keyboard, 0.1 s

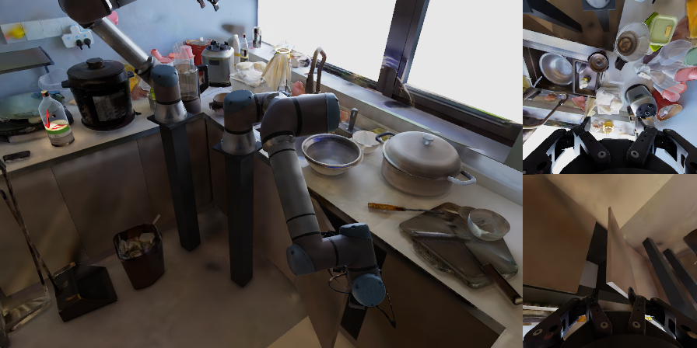R 318 911 737, 16 63 76, -98 0 20, 63. L -240 372 1846, 31 87 38, -78 0 63, 88. Camera 897, 1 60 80, 100 -2 0

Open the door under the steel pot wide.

R> d2 f14 w8 x1
